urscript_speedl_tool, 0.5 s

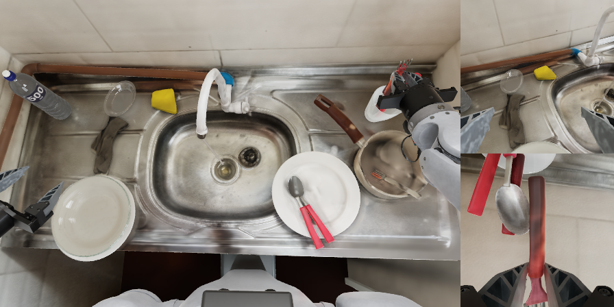R 341 600 335, -3 46 89, -99 7 -7, 13. L -401 552 98, 30 58 76, 93 1 -37, 83. Camera 837, -5 97 26, 100 6 0

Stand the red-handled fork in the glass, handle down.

speedl(in_tool([0.006, -0.029, -0.002, 0.09, -0.05, 0.15]), a=5) # right
rq_move(255) # right
speedl(in_tool([0.000, 0.000, 0.000, 0.00, 0.00, 0.00]), a=5) # left
rq_move(0) # left
